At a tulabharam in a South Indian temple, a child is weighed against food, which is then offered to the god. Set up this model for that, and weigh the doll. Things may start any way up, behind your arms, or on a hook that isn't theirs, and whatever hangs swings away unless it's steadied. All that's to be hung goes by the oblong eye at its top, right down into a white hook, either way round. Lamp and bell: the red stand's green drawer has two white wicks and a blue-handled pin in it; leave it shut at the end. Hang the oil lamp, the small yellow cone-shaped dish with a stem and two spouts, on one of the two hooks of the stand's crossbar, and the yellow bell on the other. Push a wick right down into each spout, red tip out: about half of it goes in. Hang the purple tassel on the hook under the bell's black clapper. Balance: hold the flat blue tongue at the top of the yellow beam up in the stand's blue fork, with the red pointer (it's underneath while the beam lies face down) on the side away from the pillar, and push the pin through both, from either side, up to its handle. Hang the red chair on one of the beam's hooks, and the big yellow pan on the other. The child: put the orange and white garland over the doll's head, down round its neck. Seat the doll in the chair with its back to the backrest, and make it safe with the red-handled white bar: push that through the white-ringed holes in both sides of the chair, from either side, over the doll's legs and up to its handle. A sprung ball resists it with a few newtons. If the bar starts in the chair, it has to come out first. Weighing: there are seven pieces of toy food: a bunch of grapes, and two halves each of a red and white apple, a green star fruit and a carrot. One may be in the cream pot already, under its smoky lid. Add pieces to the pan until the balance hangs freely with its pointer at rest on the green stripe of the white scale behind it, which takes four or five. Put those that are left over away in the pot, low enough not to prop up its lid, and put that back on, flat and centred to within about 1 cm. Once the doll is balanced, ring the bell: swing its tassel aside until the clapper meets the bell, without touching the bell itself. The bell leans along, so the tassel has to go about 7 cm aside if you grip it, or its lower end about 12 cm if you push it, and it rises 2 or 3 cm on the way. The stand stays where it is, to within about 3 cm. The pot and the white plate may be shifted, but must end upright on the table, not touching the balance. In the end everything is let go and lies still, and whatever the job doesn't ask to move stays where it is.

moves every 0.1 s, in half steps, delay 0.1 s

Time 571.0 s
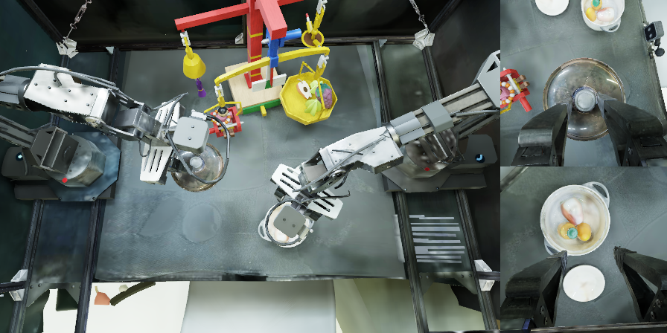C573 R529672281482596478418497557052 L477647296547588489481498402025

R527466568502518503500 L567514474499504496490
R530468569502518503500 L572518470499504496490
R531470566503518505500 L571518469499506496490
R538476566503520505500 L572520470498504497490
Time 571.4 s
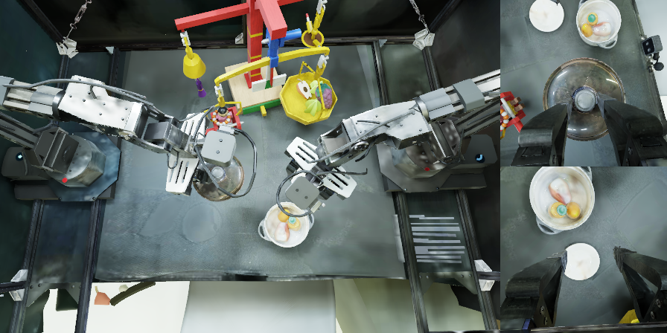C573 R534665292476595481425494565052 L488650291548587487479498402025

R541476567503520505500 L573524469498504497490
R540480565502520503500 L568524468497504495490
R544484564504522502500 L568524468498506494490
R548490564504522502500 L567528464498506494490
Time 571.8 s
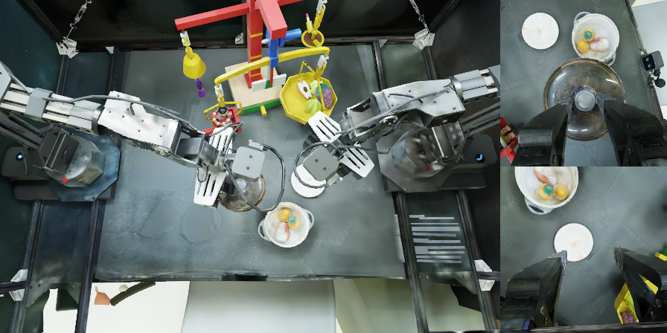C573 R542659302469594486434490574052 L500656286548586485476497403025

R548490559505522504500 L564528466499506496490
R549496558505522504500 L561530465499504496490
R550500555504522502500 L564532466498504494490
R547502551504520502500 L560530467498504494490
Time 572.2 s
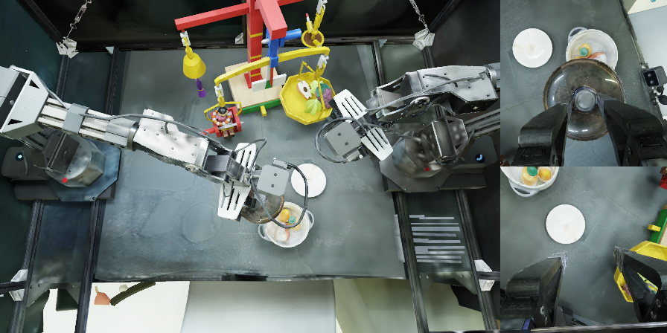C573 R551656312463593492444485582052 L511664281549586484473497404025

R546506546503520501500 L557534466498504494490
R543508541503520501500 L554536466498504494490
R535510534502518499500 L547528470498504494490
R530512530503516498500 L540520473497504495490
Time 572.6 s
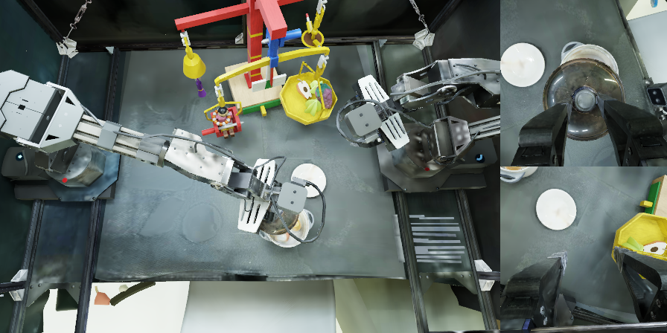C573 R559654319459591497454482587052 L520673275550585483471497404025

R528512527503514498500 L533516477497502495490
R526514524502512496500 L529512482498502494490
R519514521502510496500 L526506485
R510514515501506494500 L521498485
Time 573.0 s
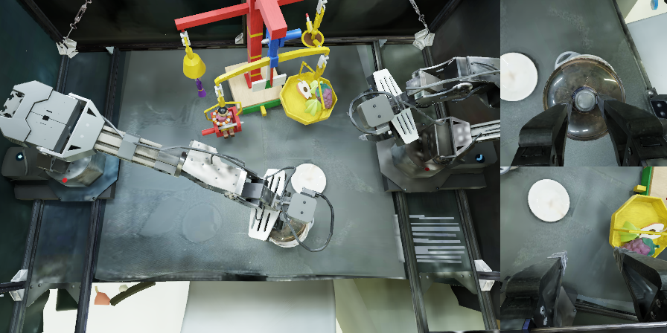C573 R564655322457590501461480590052 L524678272550585481470497405025

R503514508501504494500 L517496489
R499514506500502493500 L516492492
R498512504500500493500 L514492493
R497514502500500493500 L513488494
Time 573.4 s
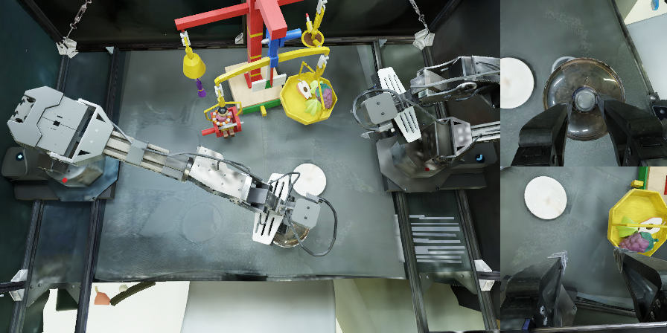C573 R565655323457590502462480590052 L526681271550585481469497405025

R495512503500500493500 L512488492498502494490
R495510503 L512488492
R497506502 L512488492
L508486494
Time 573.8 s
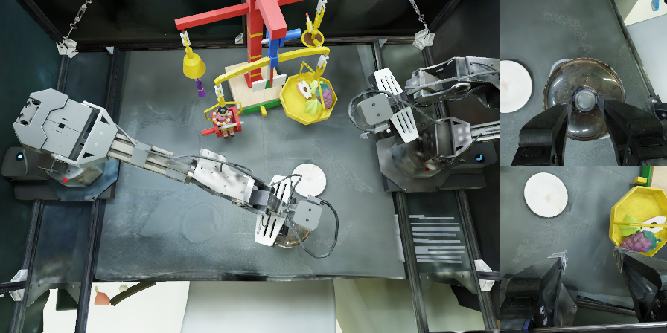C573 R565656323459591502462481590052 L527682270550584481469497405025

L507482495
L508480497
L506480498
L503482498
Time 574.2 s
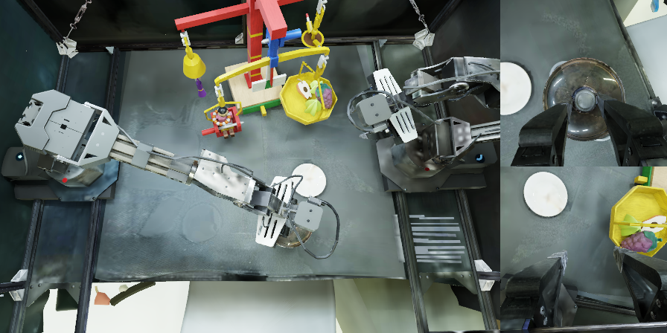C573 R565656323460591502462481590052 L528682270551584481468497405025

L502484496
L502484499
L502488499
L500488500
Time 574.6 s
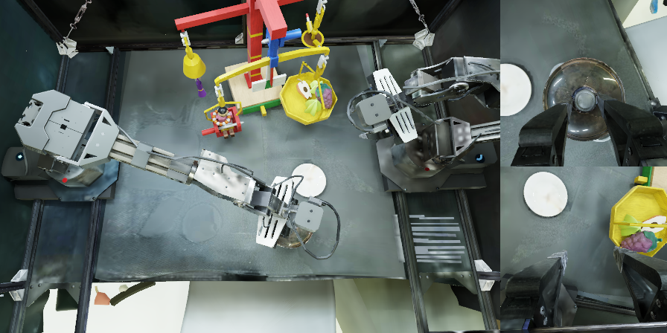C573 R565656323460591502461481590052 L528681270551584480468497405025

L500488500
L503490501
L501494502
hold
hold
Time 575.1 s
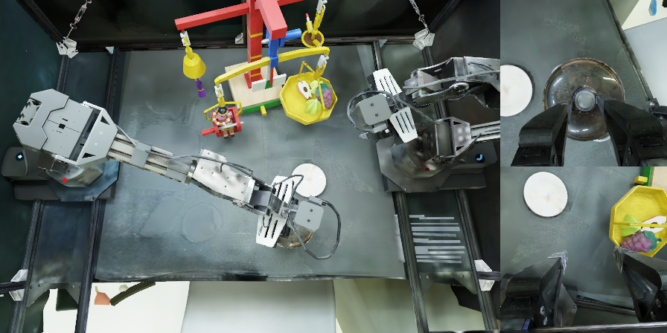C573 R565656323460591502461481590052 L528680269552583480468497405025

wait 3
L497506499
L498510501
L496514505
L493520507
L492524506
L493524507
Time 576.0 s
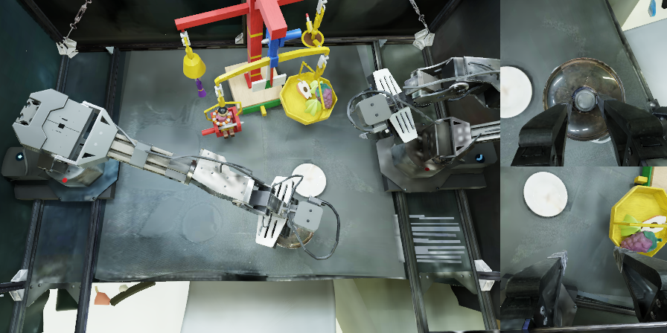C573 R565656323460591502461481590052 L528681269553583480468497405025

L493518505
L493518505
L493516505
L493514507
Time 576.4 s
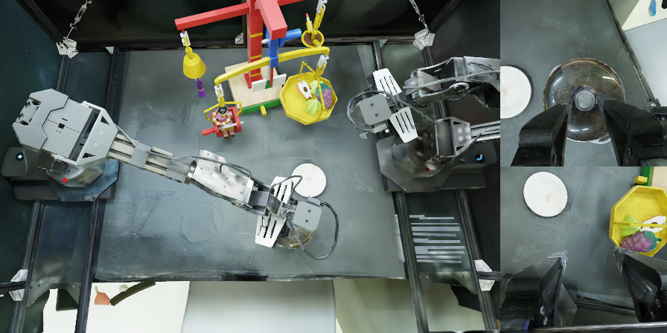C573 R565656323460591502461481590052 L528682269553582480468497405025

L493514505
L495514506
L496510505
L499508506
L499506503
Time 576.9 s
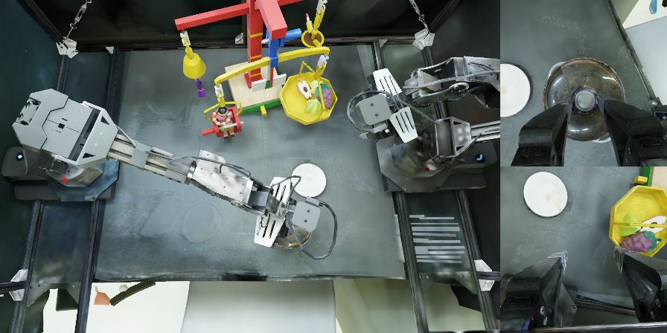C573 R565656323460591502461481590052 L528683270552583480468497405025

L498506504
L499504503
L501504504
L501504504
hold
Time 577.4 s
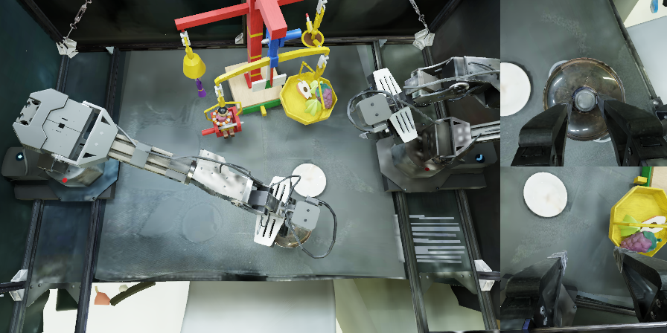C573 R564656323459591502462481590052 L528683270552583480468497405025

hold
L498502497
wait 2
L498506497
L498512494499498503490
L499514496
L498520494
L498522494
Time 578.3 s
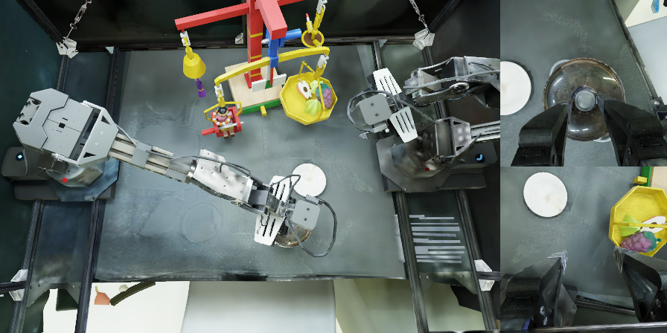C573 R564656323459591502462481590052 L528684270552583480469497405025

L498522494
L498522494
L498518497
L497516495
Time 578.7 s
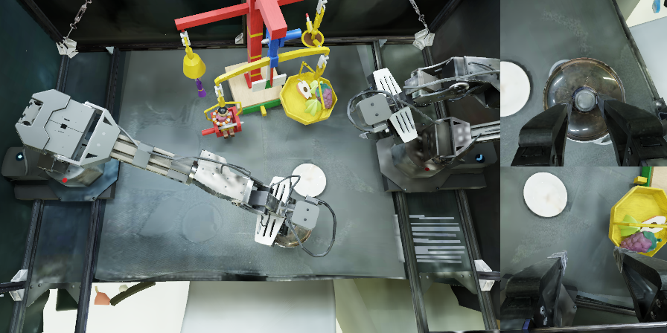C573 R564656323459591502462481590052 L528685270552583480469497405025

L497514495
L497516495
L497516495
L495514496
L495512496
L496512498
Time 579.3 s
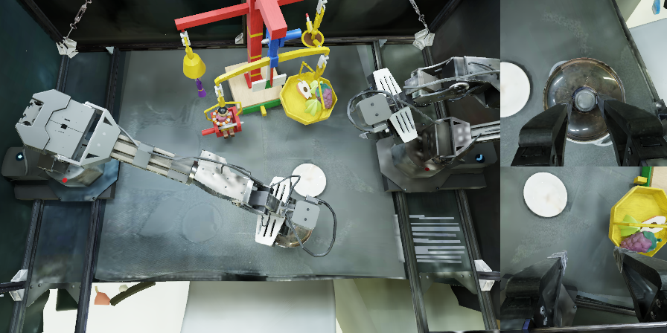C573 R564656323459591502461481590052 L528685270553582480469497405025

L496512498
L494514499
L496512498
L494514499
L494504502
L493494505
L493494505
L493496500
L497496502
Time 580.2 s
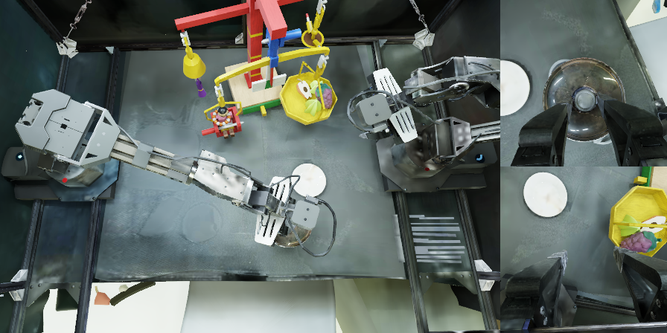C573 R564656323459591502461481590052 L528685270552583480469497405025

L497496499
L500492500
L502492499
L502490499
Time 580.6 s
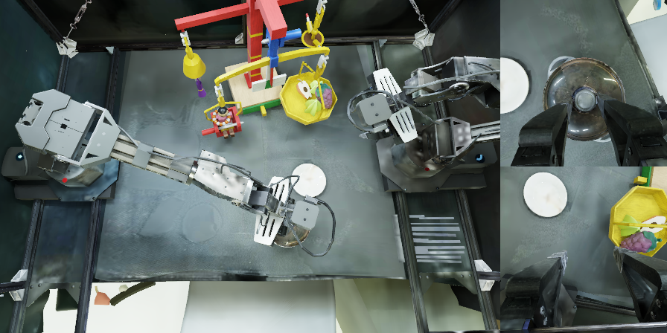C573 R564656323459591502461481590052 L527685270551584480469497405025

L503492501
L502492499
L502494499
L502492499
L502492499
L502494499
L504490499501502497490
L507486500
L507492500
L506498501
L507500500
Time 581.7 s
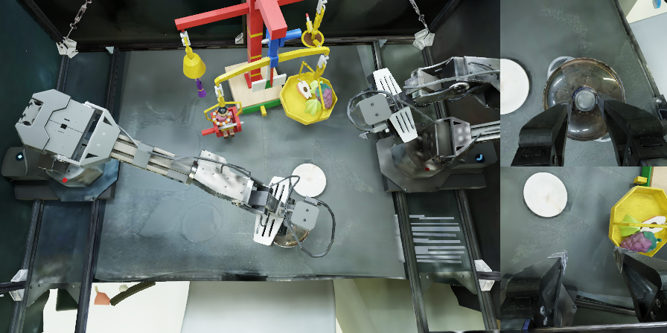C573 R564656323459591502461481590052 L527685270551584480468497405025

L506506498
L504506499
L503508501
L501508502
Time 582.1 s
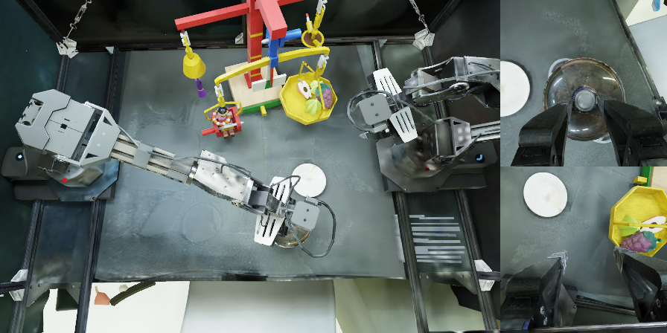C573 R564656323459591502461481590052 L528685270552583480468497405025

L501508502
L498510501
L499508503
L499508503
L499508503
L499508503
L500508500
L499510503
L498508501
L497508502
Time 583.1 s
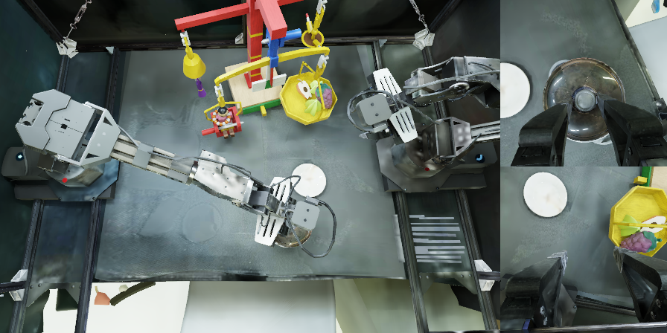C573 R564656323459591502461481590052 L528685270553583480468497405025

L498506501
L498508501
L498508501
L498506501
L497508502
L498506501
L495502503
L491498504
L489492502
L486492505
L491490504
L494488502
L500482500
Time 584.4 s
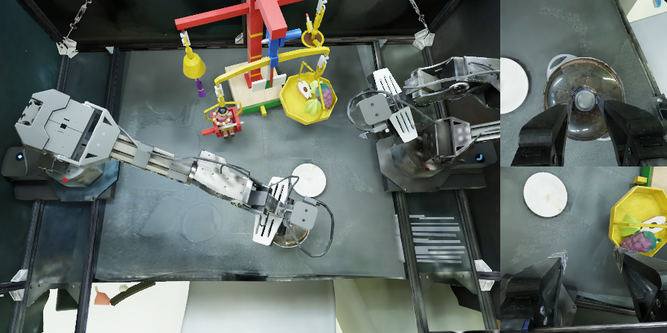C573 R564656323459591502461481590052 L526686271551584480468497405025

L500482500
L500482500
L500482500
L500482500
L500484500
L503484501
L503484501
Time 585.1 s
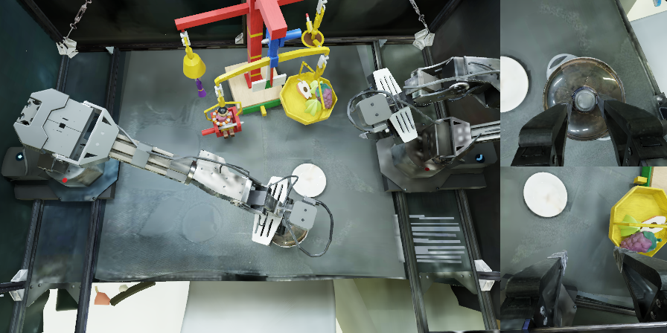C573 R564656323459591502461481590052 L526686271551584480468497405025

L504486499
L503492501
L502496499
hold
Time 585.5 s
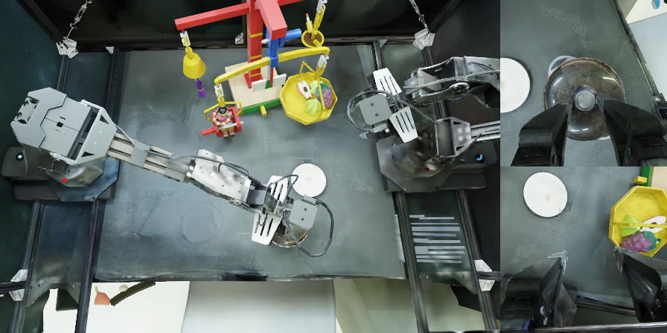C573 R564656323459591502461481590052 L526684271552583480468497405025

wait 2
L505502497
L508502494
L505508494
L505514494
L504520495
L502524496
L501526494
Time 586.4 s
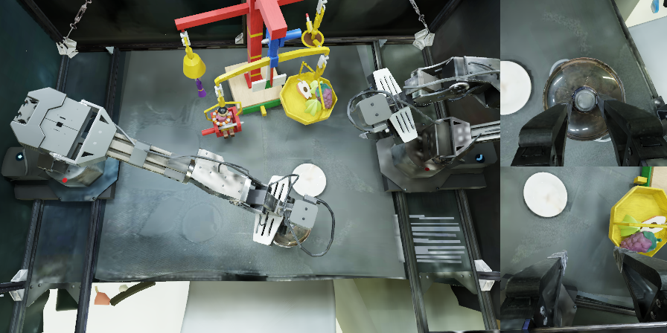C573 R564656323459591502461481590052 L527683271553582480468497405025

L499526496
L498526497
L497528495
L497526495
L497526495
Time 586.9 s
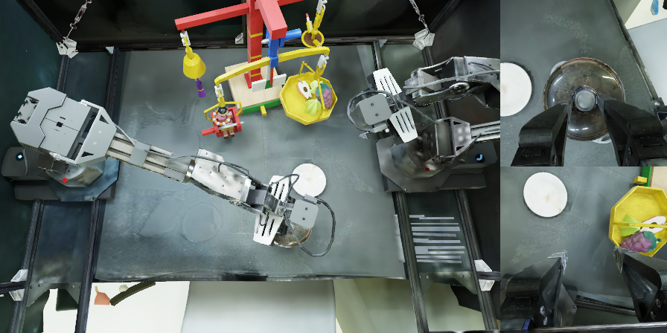C573 R564656323459591502461481590052 L527684270553582480468497405025

L498520497
L499514498
L496514498
L496512498
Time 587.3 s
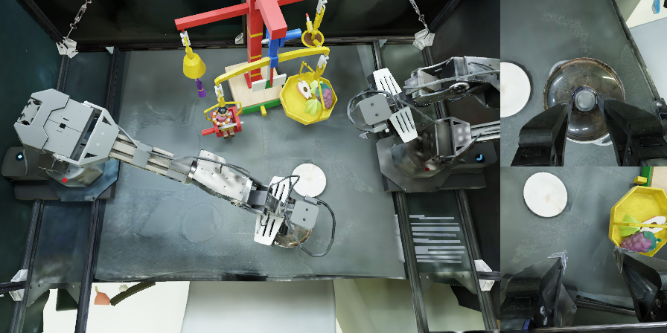C573 R564656323459591502461481590052 L528685270553582480468497405025

L496512501
L496512501
L496512501
L496512501
L494512502
L496512501
L496510501
L494512502
L494510502
L494512502
L496512501
L494510499
L493510500
L493514500
L494512502502498503522
L493514500502498503522
L494508499501500502518
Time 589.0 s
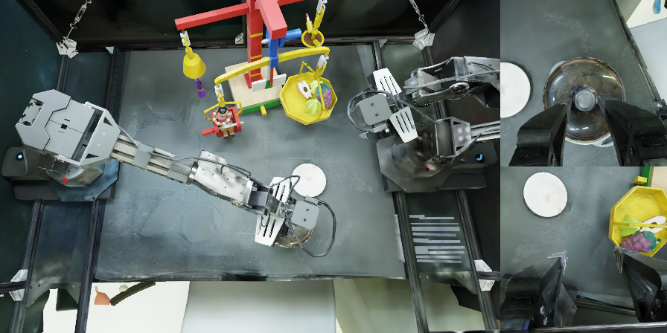C573 R564656323459591502461481590052 L527687270552584481469498405043

L500494500
L503488501
L503488501
L502490499
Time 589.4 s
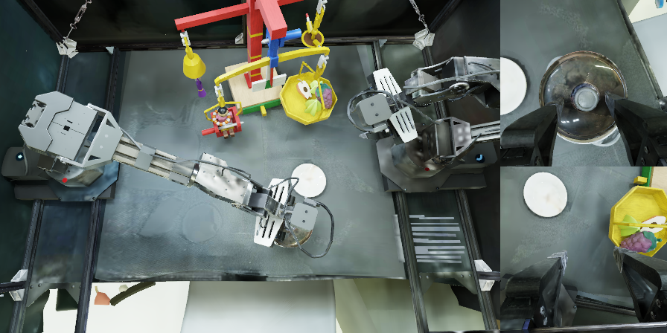C573 R564656323459591502461481590052 L527688270552583481469497405045

L501490502
L501492502
L502492499
L502492499
L502490499
L502492499
L501494502
L502496499
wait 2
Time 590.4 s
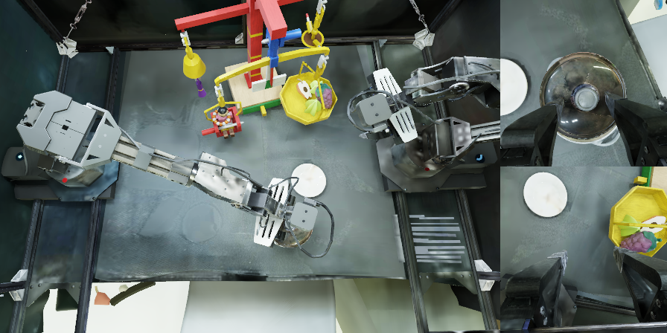C573 R564656323459591502461481590052 L527687270552583481469497405045

hold
L501498502500500500460
L500498500500500500460
L500498500500500500468
L502498499500500500476
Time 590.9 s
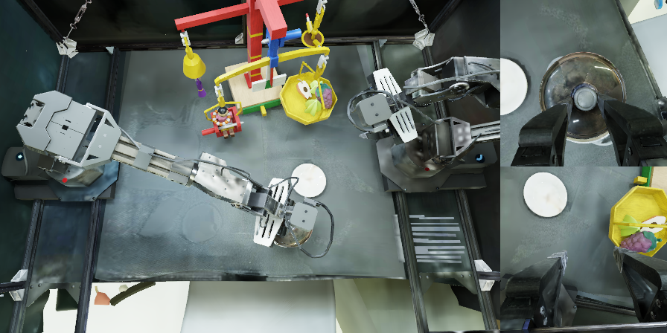C573 R564656323459591502461481590052 L527687270552583481469497405025

L502498499500500500476
L502500499500500500476
hold
hold
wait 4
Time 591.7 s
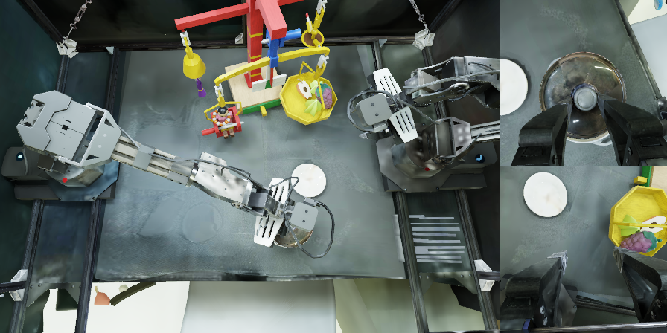C573 R564656323459591502461481590052 L527687270552583481469498405025

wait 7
L498504501
hold
hold
hold
hold
hold
L497502502499500503490
L496502505499498506490
L494500502498498508490
L494502502497500509490
L494504502497500509490
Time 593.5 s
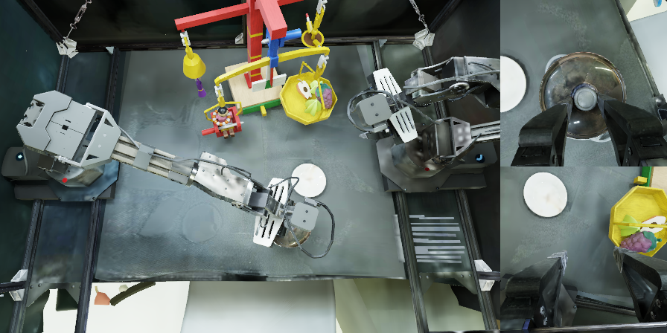C573 R564656323459591502461481590052 L526686270549585480469496405025

L495506506497498509490
L497512507500498507490
L501510509
L501512509
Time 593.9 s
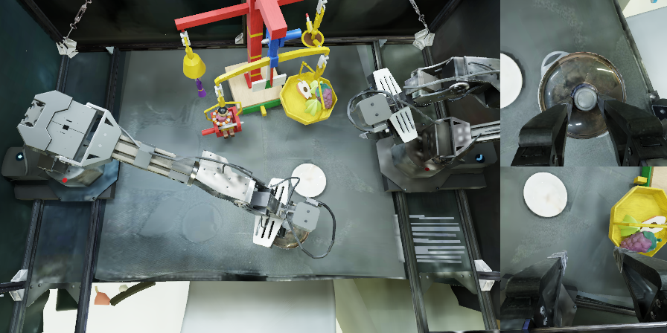C573 R564656323459591502461481590052 L525686269546586479469494405025

L500512507
L501510509
L503508508
L502504506
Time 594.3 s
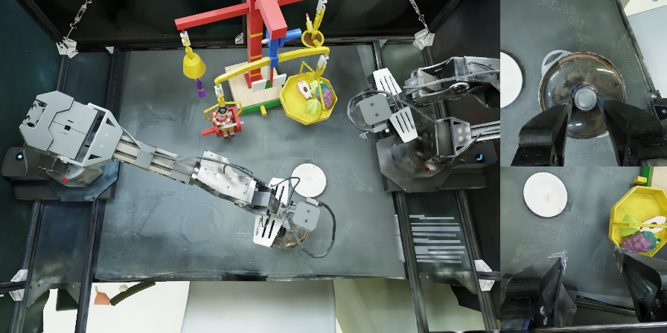C573 R564656323459591502461481590052 L525687270545587480469494405025

hold
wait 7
L501502497
L501504497499500503490
L502508496
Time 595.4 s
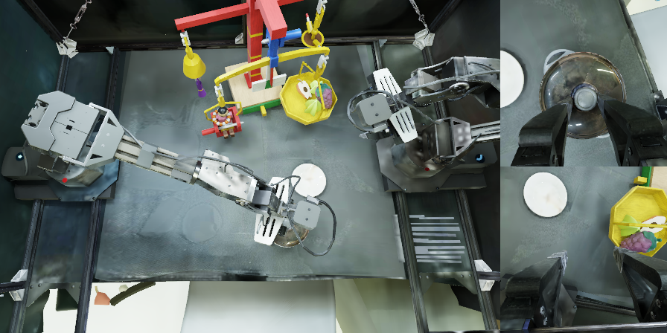C573 R564656323459591502461481590052 L525688270545587480470494405025

L503506498498500504490
L504502495
hold
hold
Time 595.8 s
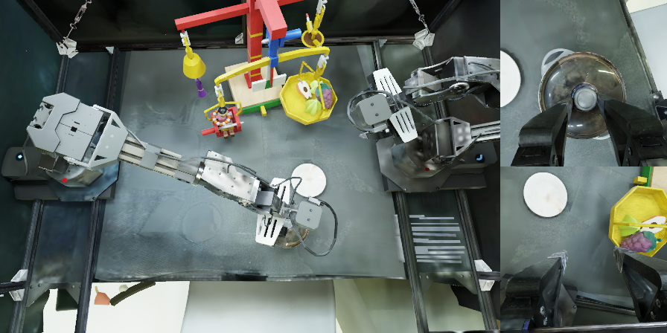C573 R564656323459591502461481590052 L525688270543588479470492405025

hold
hold
L500500500502502499522
L503500501500500500522
L500500500500500500518
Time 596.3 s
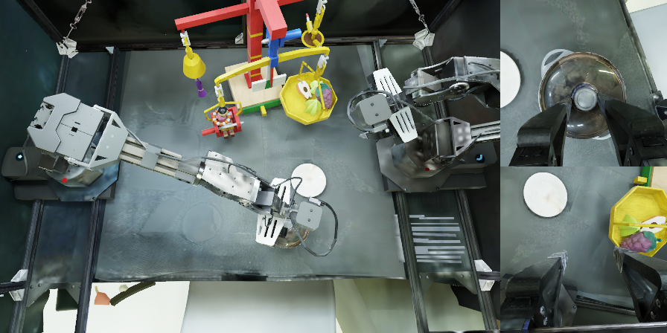C573 R564656323459591502461481590052 L526688270543588479470492405043

hold
hold
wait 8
L492484503
L488466503
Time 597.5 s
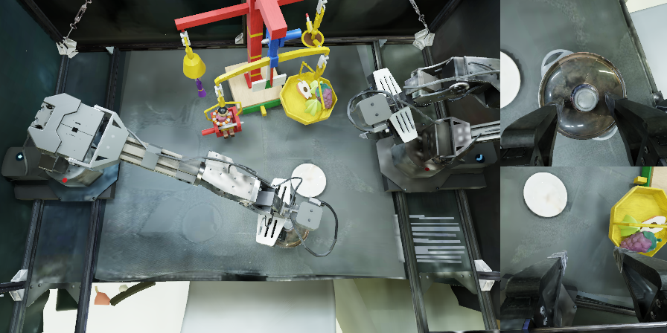C573 R564656323459591502461481590052 L525689270543588479470492405045

L467448501495500503500
L453432498491500504500
L435442486483500511500
L427458477477500516500
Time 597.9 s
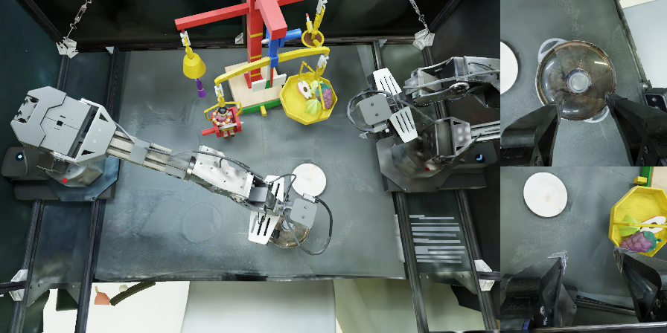C573 R564656323459591502461481590052 L518682270539589475470487405045

L429470474478502517500
L429472471476502519500
L426470466474502518500
L433472469475502517500
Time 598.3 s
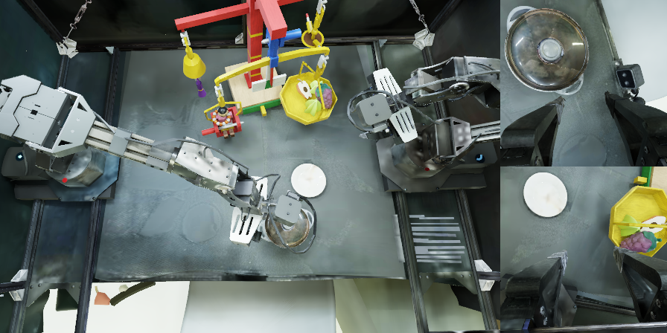C573 R564656323459591502461481590052 L505679265528589463472470409045

L431470467475502517500
L429468466474502518500
L434468467474502515500
L435466465473504514491
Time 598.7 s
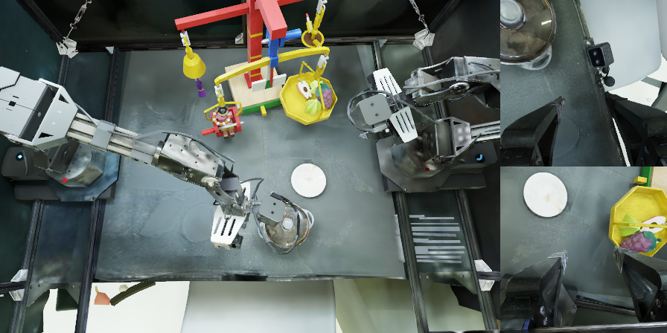C573 R564656323459591502461481590052 L493675259518585450475455414045

L432464464471504515491
L439466467473504514494
L437462468471502515500
L435458465469502514500
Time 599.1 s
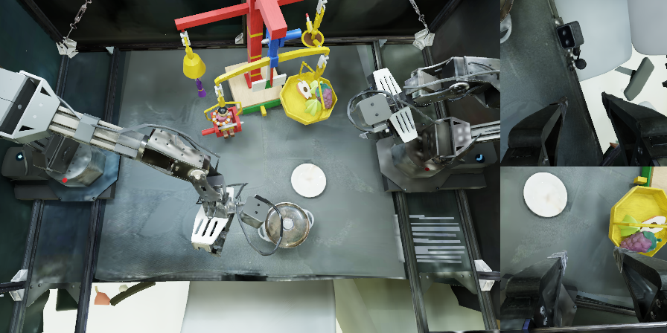C573 R564656323459591502461481590052 L483670253510577437479440423037

L443460469472502512500
L438454472467504513500
L429446474461502514500
L425438486456500513500
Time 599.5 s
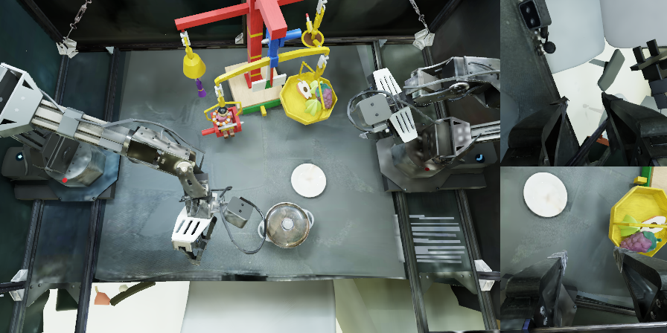C573 R564656323459591502461481590052 L472663249504565424483425436037

L426438497454498510500
L438446526455494502500
L447456546459488497500
L462470543469490497500
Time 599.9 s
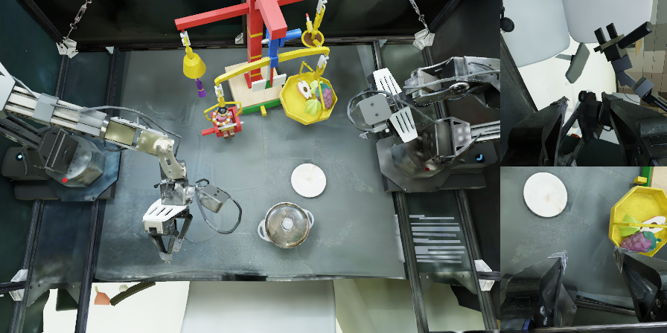C573 R564656323459591502461481590052 L460654252506544410486412455037

L471486549478488493500
L472500558484486487500
L474504569487484485500
L476514572490482485500
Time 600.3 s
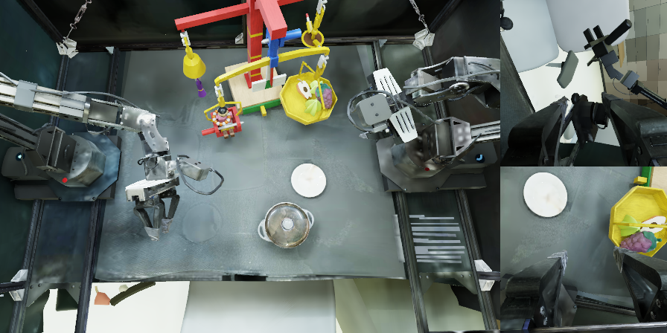C573 R564656323459591502461481590052 L456653263517535408482409462037

L472524570495484486500
L473528567498484487500
L469534565503486486500
L466538564505486487500
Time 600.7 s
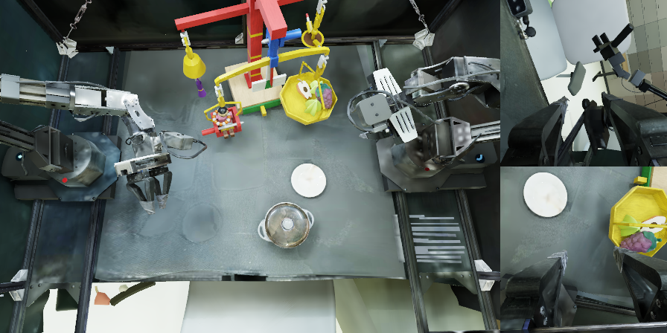C573 R564656323459591502461481590052 L451658275530534411477412459037

L467540561507488488500
L463542556509488489500
L461546556510488490500
L458544553510488490500
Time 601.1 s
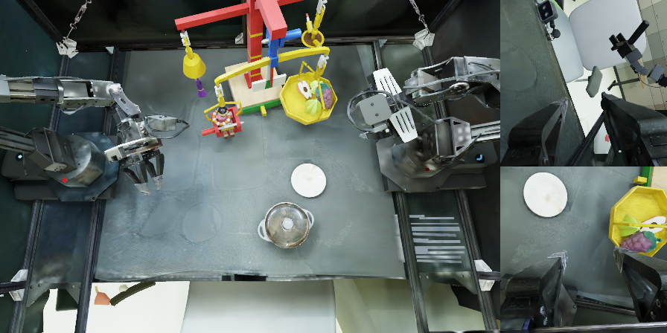C573 R564656323459591502461481590052 L446665287540538417473418449037

L463542556511488485500
L467540561512488482500
L474532554510490483500
L485526559509490482500
